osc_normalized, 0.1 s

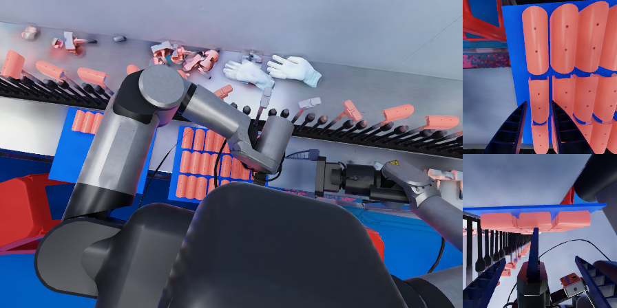R 241 -132 101, -9 91 -41, -100 -9 0, 99. L 243 -43 53, -6 -1 -100, -10 99 0, 35. Camera 122 20 864, 18 4 -98, 23 -97 0

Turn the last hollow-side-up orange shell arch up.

[0.000, 0.000, 0.000, 0.000, 0.000, 0.000, -0.95, -0.001, 0.001, 0.036, 0.000, 0.000, 0.000, 0.34]
